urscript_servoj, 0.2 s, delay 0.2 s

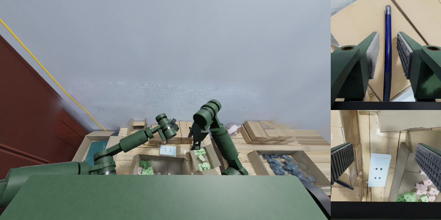R joints 129 -115 58 88 9 -130 -48, 405 -168 203, -1 8 -100, -100 -5 0, 77. L joints -114 -122 147 -59 8 73 -30, 558 -75 135, 38 -27 -88, -57 -82 2, 23. Torso joints 100. Base. Camera 114 -1 850, 66 0 -75, 0 -100 0
servoj([2.2456, -1.9997, 1.0163, 1.5394, 0.1593, -2.2670, -0.8312]) # right
rq_move(26) # right
servoj([-1.9894, -2.1288, 2.5720, -1.0213, 0.1429, 1.2695, -0.5271]) # left
rq_move(187) # left
set_torso([0.100])
set_base([0.000, 0.000, 0.0000])

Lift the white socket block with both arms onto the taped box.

rq_move(18) # right
servoj([-1.9903, -2.1244, 2.5767, -1.0614, 0.1359, 1.3080, -0.5257]) # left
rq_move(168) # left
set_base([0.000, 0.000, 0.0002])
